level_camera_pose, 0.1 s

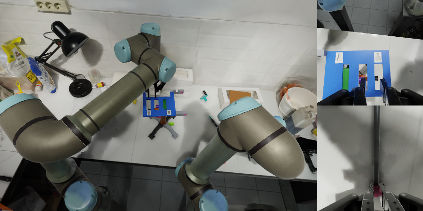R 548 1036 484, 0 97 26, -100 -2 8, 13. L -19 718 548, 1 97 -25, -100 0 -3, 27. Camera 1053, 1 83 56, 100 -2 0
R637759371500597526400498508013 L495679387501597475400500497027

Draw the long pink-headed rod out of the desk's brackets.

R637759371500597526400498508026 L495679387501597475400500497028
